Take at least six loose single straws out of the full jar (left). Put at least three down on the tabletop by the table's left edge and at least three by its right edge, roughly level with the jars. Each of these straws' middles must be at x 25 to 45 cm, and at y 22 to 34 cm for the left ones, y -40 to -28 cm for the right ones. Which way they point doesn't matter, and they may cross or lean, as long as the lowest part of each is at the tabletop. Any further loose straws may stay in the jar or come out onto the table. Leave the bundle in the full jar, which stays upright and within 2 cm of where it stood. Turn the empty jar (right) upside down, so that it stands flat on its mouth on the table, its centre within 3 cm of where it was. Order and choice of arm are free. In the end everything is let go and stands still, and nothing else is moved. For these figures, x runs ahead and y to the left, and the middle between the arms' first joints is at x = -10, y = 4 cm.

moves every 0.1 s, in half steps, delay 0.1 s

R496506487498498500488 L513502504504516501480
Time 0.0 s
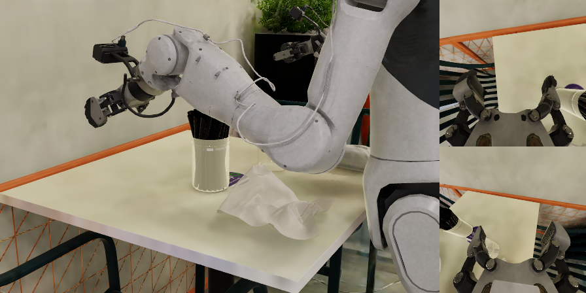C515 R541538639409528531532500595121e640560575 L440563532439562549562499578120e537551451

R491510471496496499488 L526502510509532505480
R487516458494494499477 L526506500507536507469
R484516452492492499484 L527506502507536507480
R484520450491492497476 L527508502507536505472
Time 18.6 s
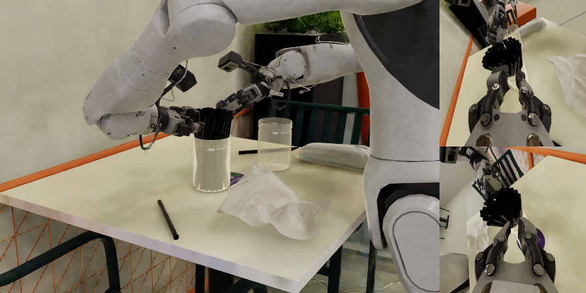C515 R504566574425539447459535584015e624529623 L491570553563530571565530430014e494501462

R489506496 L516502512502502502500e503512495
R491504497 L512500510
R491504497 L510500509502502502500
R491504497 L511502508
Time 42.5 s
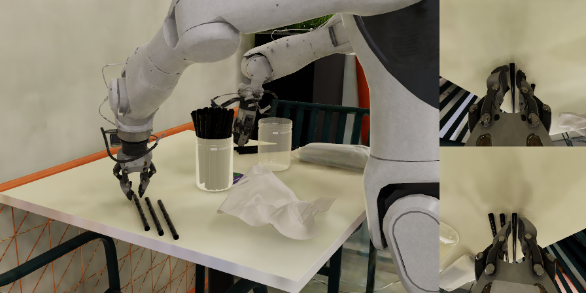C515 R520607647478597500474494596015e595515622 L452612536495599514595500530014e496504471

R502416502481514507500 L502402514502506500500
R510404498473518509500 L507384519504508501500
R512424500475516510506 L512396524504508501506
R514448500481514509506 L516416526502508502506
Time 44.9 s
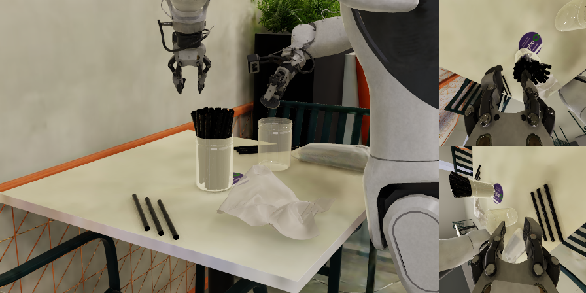C515 R538569640448571453511560579038e631508633 L483555569499598520600500505036e495480478

R528484495480512503500 L563504548500506500500
R520490497488508502500 L542502532
R518488497488508504505 L539508528502502500500
R519482495483512505505 L544514535502502500500
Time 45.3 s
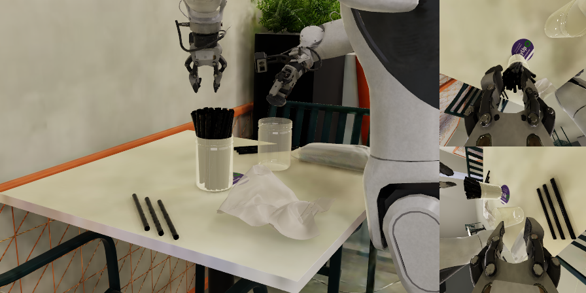C515 R542566639443564449514569571043e636508632 L492556577499598520600500503036e497481485

R526484496481514505500 L562518544
R520490497488508504500 L539512530
R519490495488508502505 L537512528500502500500
R521482492485510505505 L544514535
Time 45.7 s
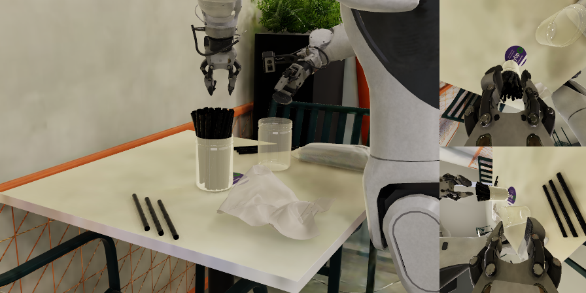C515 R545563638437556447517577561047e642507632 L501559584500598521600500501036e500482492

R528482495483512505500 L560518543500504500500
R520490497488508502500 L537512528
R518490497488508502505 L535514529
R519484493483510505505 L544516535500502500500
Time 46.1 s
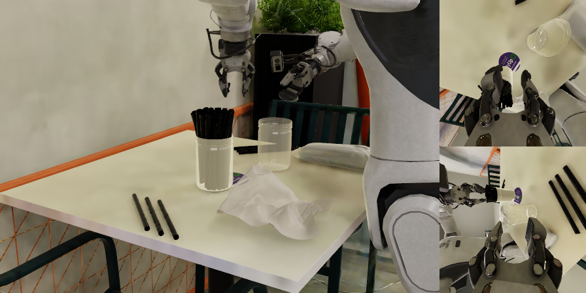C515 R549559638432549445519584551052e647505631 L511561591500598521600500499036e504484499

R526486496483512505500 L557520541
R519492495488508502500 L537514528
R517494495490506502505 L528512522500502502500
R515492495488506504505 L524510520
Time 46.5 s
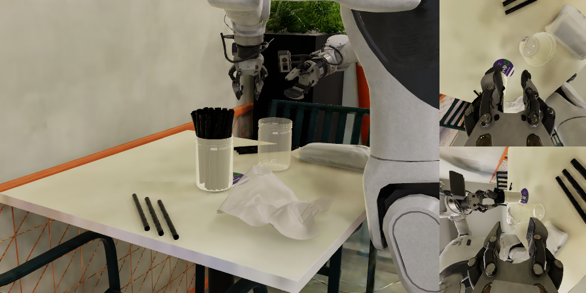C515 R552556637427541445519589541056e651503630 L520564598501598522600500497036e509486506

R516496497490506502500 L528510520
R513496496492506499500 L521510517
R510496496494504501500 L516508514
R508498497496504501500 L512506510
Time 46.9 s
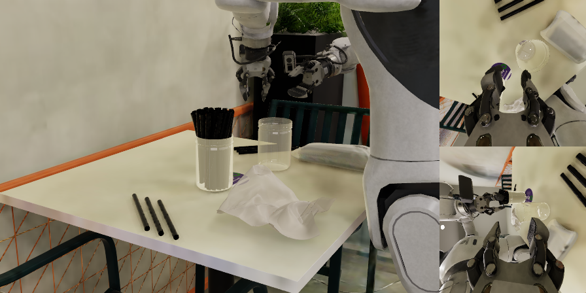C515 R555554637424536446519592534060e654502629 L525566602501598522600500496036e513487510

R508498497496502501500 L510504509
R508496497496502501500 L509506507
R506498499496502501500 L509506507500502500500
R506498499496502501500 L509506507
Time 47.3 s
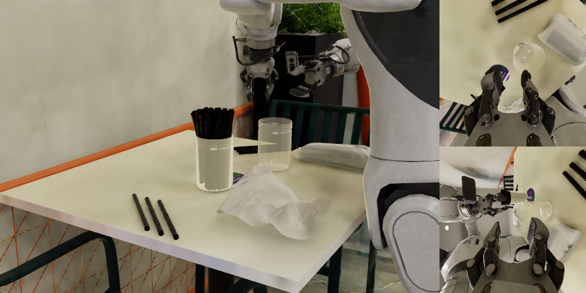C515 R556553636423534446519593531060e655501629 L527567603501598522600500496036e515488512

R506500499 L505504505
R504500499
hold
hold
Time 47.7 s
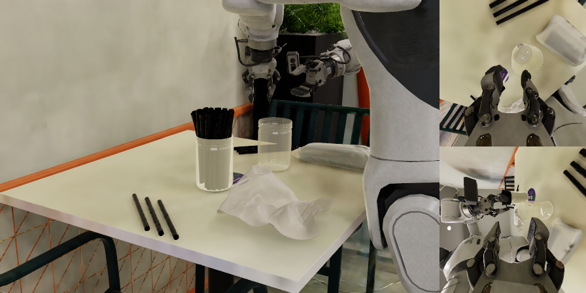C515 R556553636422533446519594530060e656501628 L528567604501598522600500496036e516489513

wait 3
L498518502
L497536507
L497556507
L497558505
L498552502
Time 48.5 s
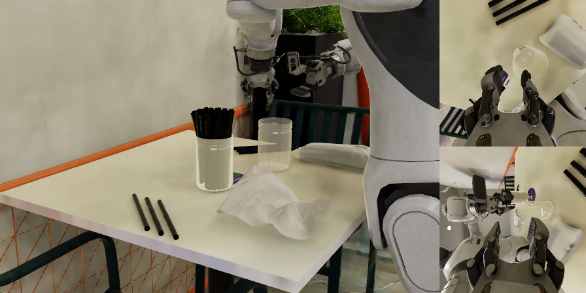C515 R557553636422533446519594530060e656501628 L527575606501597522600500495036e518492514

L500540500
L500532500
L500526500e506526499
L500522500e506524499
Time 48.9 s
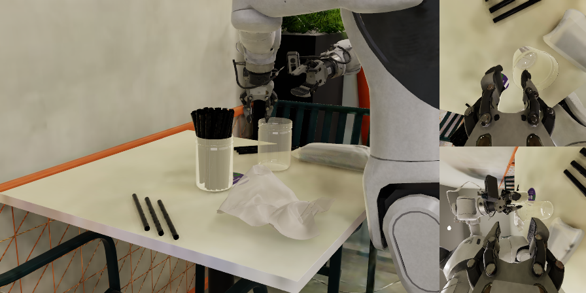C515 R557553636422533446519594530060e656501628 L527583606500598522600501495036e520497515

L506518499
L502514502
L500514502
L500514500
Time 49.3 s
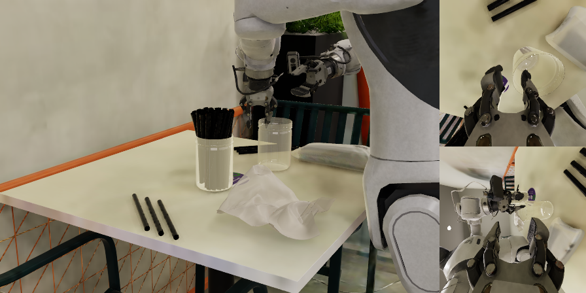C515 R557553636422533446519594530060e656501628 L527586606501598522600500495036e521500515

L502512500
L500506500500500500464
L500502500500500500464
L500500500500500500477
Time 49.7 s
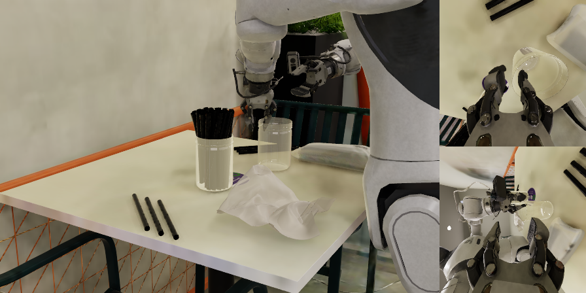C515 R557553636422533446519594530060e656501628 L527588606501598522600500495014e522501516

hold
hold
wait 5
R496498490492506501512 L497474494512500498497
R495494481485510505512 L492448489526500498497
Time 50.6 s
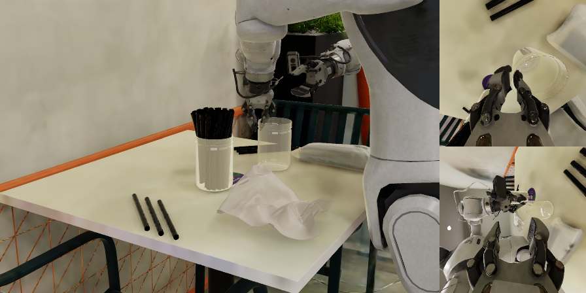C515 R556553636421532447519594529062e656501628 L528587606501597523600500495004e520501514

R497498472482510503518 L483432485534500498497
R495498472482510503512 L489432482538502496497
R495496470483510505517 L492440479538502496497
R495496470483510505511 L488446478538500496497
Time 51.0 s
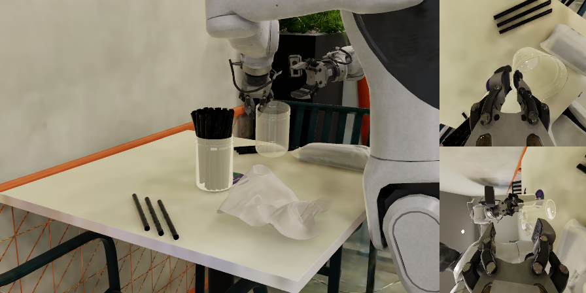C515 R555551632416523450517597516083e658499628 L525576605503589546600499495004e506499499

R495496468482510503515 L492454477538502496497e461526411
R495496468482510503509 L490456477538502496497e471532412
R495496468481510505513 L492458477537500494497
R493496469481510505508 L490456475538500496497
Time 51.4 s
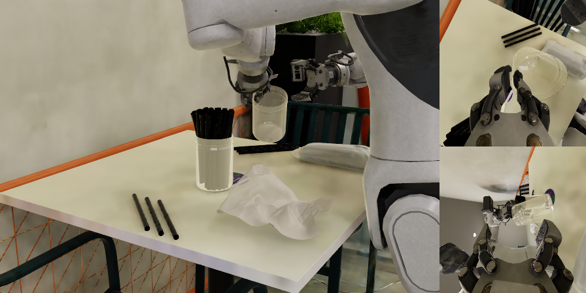C515 R553549627412513455514599502101e660498627 L523567602505573569600499494004e498503482

R492496467482510503511 L488458476538500496497
R494494466482510503507 L488458476538500496497
R494494464483510505509 L488458476536500496497
R492494465483510505505 L488458476536500494497
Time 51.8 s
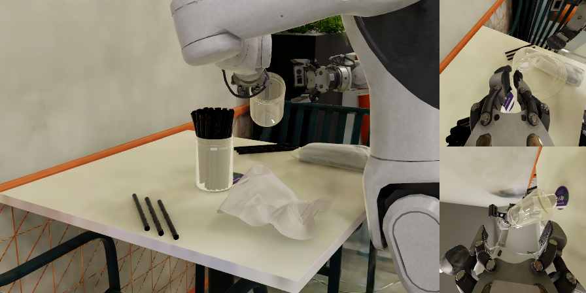C515 R551547622408505461510599488114e661498626 L520557600507551586600499493004e496507468

R496498476488506502500 L491474485522500496497
R496498478490504502500 L491480485518498497497
R495496481488506502500 L494470487524500498497
R496494476488506502500 L489474484522500498497e511524466
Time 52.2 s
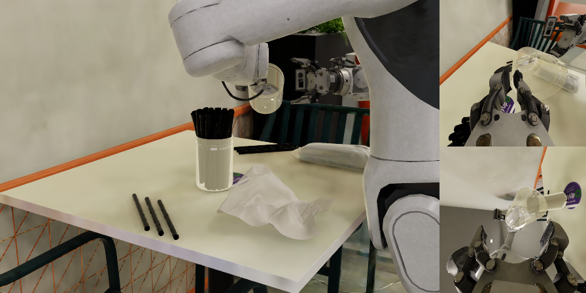C515 R550546617406500466507597479117e661498626 L519551598508534594600498493004e497510460

R497498484494504501500 L492486491512500498497e509518480
R498498486494502501500 L495486493512498498497
R498498488494504503500 L495482493514500498497
R498498486494504503500 L492486491512500498497
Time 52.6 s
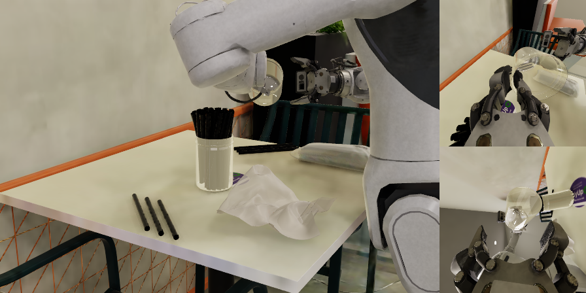C515 R549545615405497469505596474117e661498626 L518547596508524597600497492004e498513455

R495500485494502501500 L491484493512500500497
R496498487494502501500 L489486494512498500497
R496498487494502501500 L489486494512498498497
R498500488 L491490495508498499497
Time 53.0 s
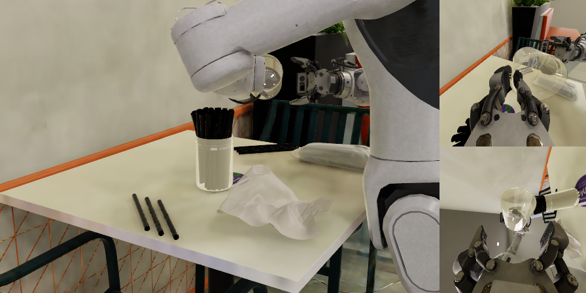C515 R549545613404495471504595470117e661499626 L518544595509515598600497491004e499515453

R499500492 L493496497
L496498499
L494496499
L494496499
L494496499
L496496499
L496496499
L498496500
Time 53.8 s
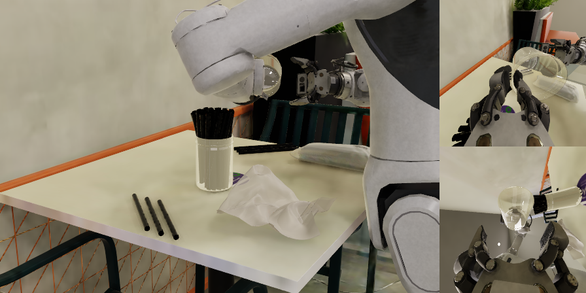C515 R549545611404494472504595469117e661499626 L517544595508513599600497492004e499515452

L498496500
L498496500
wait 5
R483498495
R464498488
R448492480
R444488483
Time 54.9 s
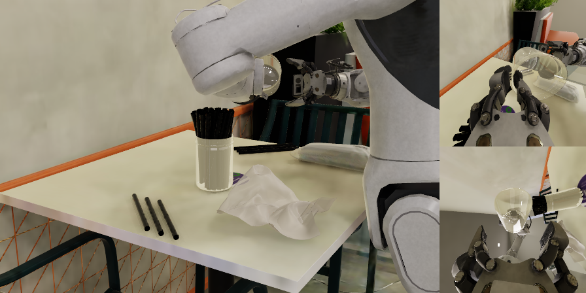C515 R544545610404495472504595469117e659501627 L517543595508513599600497492004e499515452

R451488486
R460488490
R468492493
R473492496
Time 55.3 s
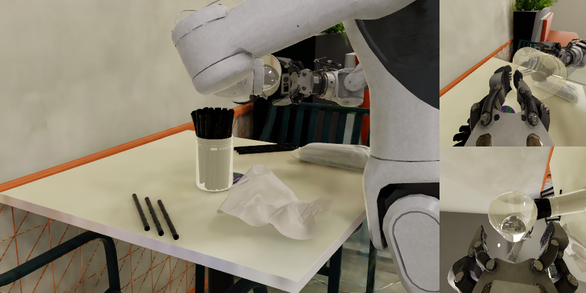C515 R535544607404495471504595468117e655505628 L517543595508513599600497492004e499515452

R479496497
R482496499
R484496501
R484494501
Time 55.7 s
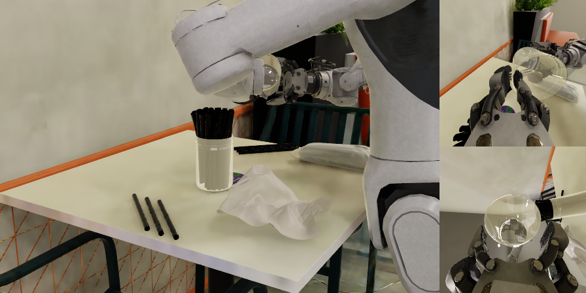C515 R531543605404494471504595468117e653507628 L517543595508513599600497492004e499515452

R484496501
R486496500
R492498501500502502460
R497498505500502502460
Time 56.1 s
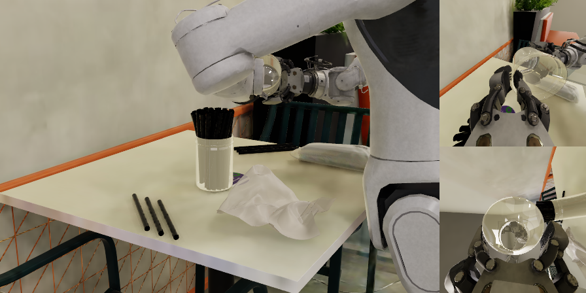C515 R529543605404494472504595468112e652509628 L517543595508513599600497492004e499515452

R499500504500500500465
R501500504500500500467
R501500504500500500467
R501500504500500500467
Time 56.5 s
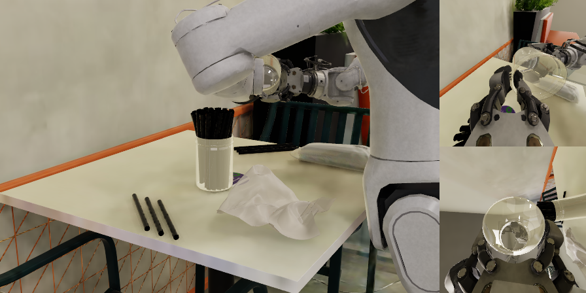C515 R529543605404493472503595468104e651509628 L517543595508513599600497492004e499515452

R499500504
R499500504
R499500504
R499500504
R499500504
R500500502 L500502500500500500527
L500502500500500500527
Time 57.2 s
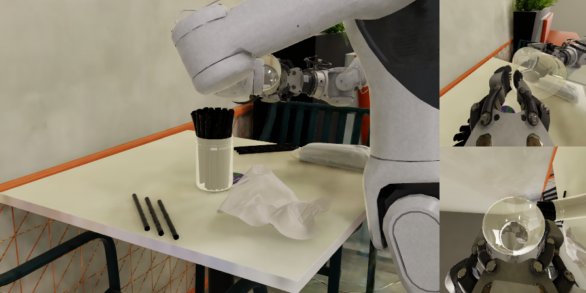C515 R529543605404493471503595468104e651509628 L517543595508513599600497492006e499515452

L500502500500500500521
L500502500500500500505
hold
hold
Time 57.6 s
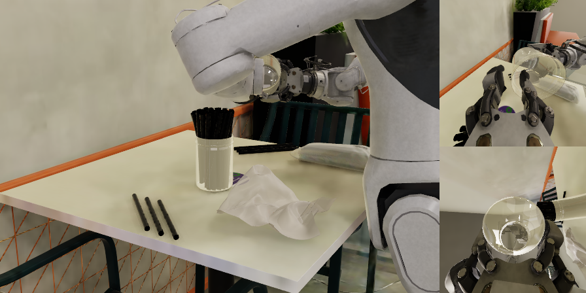C515 R529543605404493472503595468104e651509628 L517543595508512599600497492030e499515451

hold
L498492476
L496482450
R502506500512500500490 L483482434494498499500
R502510500525498502490 L475484433492496499500
R504510501525496502490 L472482442492494501500
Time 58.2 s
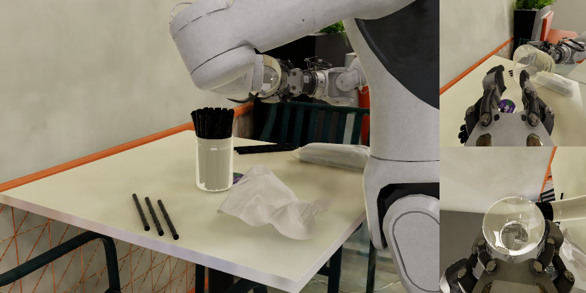C515 R529543605404495471503597474104e652509628 L515541585507515599600496493030e500511443

R505512503525498502490 L463492447488492498513
R505514503527498502490 L451500449481488497513
R504512501525496502490 L446502454482488499508
R505512503525496502490 L446500456482488499510e514480459
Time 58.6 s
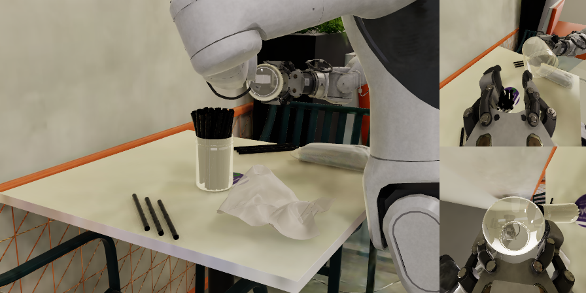C515 R530546604405499468501600492104e652508628 L506542574501526597600494500042e501505432

R505514503527498502490 L444502455482486499509e514482461
R503514504525498502490 L446502456484486499506
R504512501525496502490 L446504456481488497510
R504512501527496502490 L444502455480488499509
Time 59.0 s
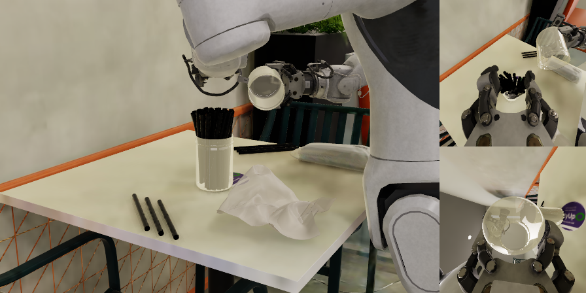C515 R531548603406503466499599511104e652507628 L496544564494539592599493510052e503501425

R505512503527498502490 L444500458482488499506
R503512504527498502490 L446502458482486499510
R504512501527496502490 L442502455480486499509
R504510499525496502490 L442502455482486499506
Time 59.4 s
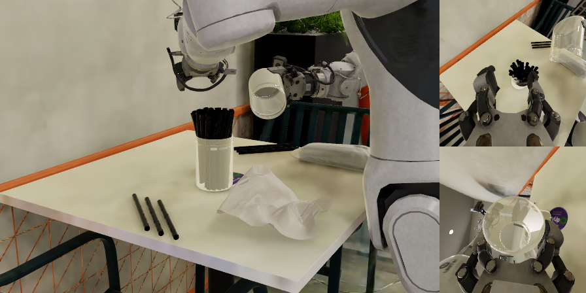C515 R532551603407509465498595530104e653506629 L485546555487552584598493519065e505496421

R502510502525498502490 L440500455482486499510
R502510500527498504490 L440504453480486499509
R502508500525496504490 L442500457482488499506
R504508499525496502490 L444502457482488499510
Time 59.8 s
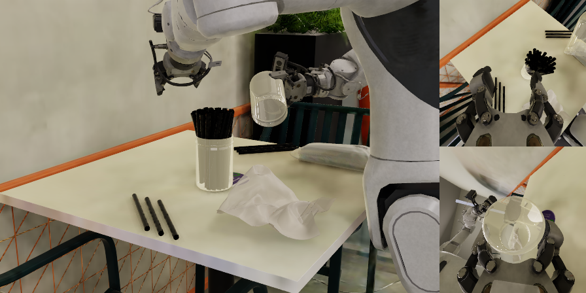C515 R533554602407514465495588547104e653505628 L474548545481564574596495529076e506493418

R502510502527498502490 L440502453480486499509e502500498
R502508502525498504490 L442502457482486499506e500502500
R504510499529496503490 L468500477492492499500
R506516501537494502490 L491500493
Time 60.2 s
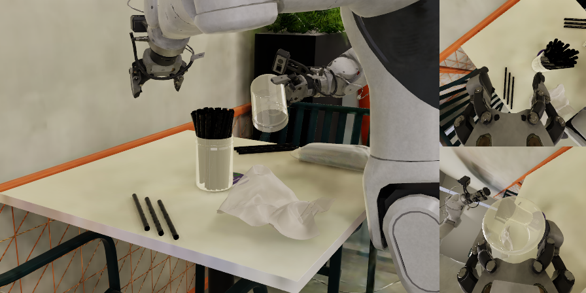C515 R534557602408519466492577563104e654505628 L464549535476573564593499537085e506492418

R506516501539494504490 L498496500
R504516501537496506490
R506518499537496504490
R510524498537494502490
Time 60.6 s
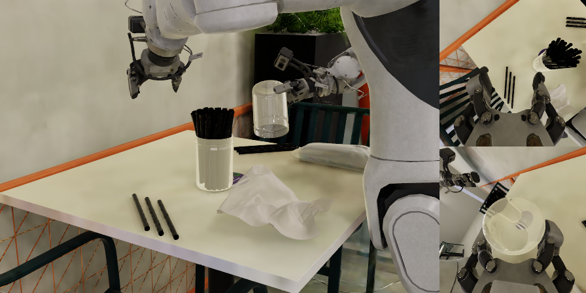C515 R535562602408526469488556582104e655503628 L463549535475573563593499538085e506492418

R510526498537494504490
R510528500537496504490
R512530498537496502490
R513530496537494502490
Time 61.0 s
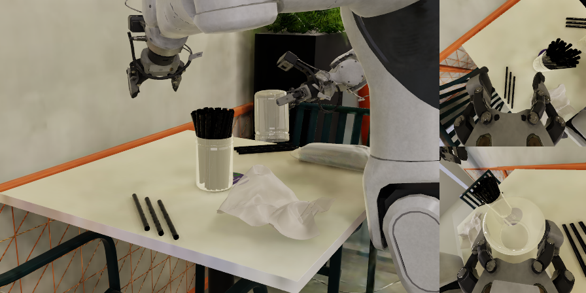C515 R537568602409531474483530594104e656503628 L463549535475573563593499538085e506492418

R513536496539494502490
R512542498539494502490e505516495
R510546496523496502490e499524494
R505544495508500501490
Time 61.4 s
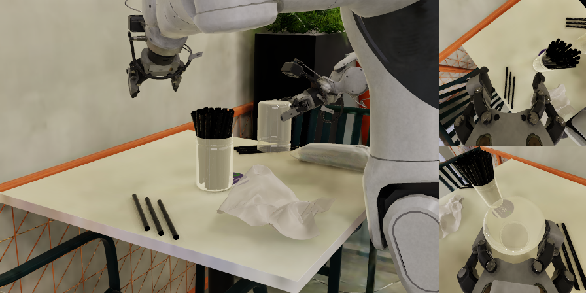C515 R539576603409536479479503598104e656504628 L463549535475573563593499538085e506492418

R504540499
R502530498504500499490
R502526498
R502522498
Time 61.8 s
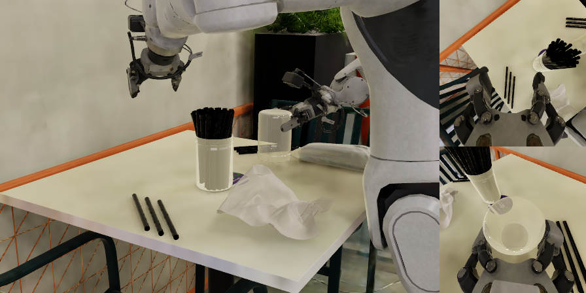C515 R539583603409536481479500598104e655508627 L463549535475573563593499538085e506492418

R502520500502498500490
R502518500
R502518498502500500490
R502518498
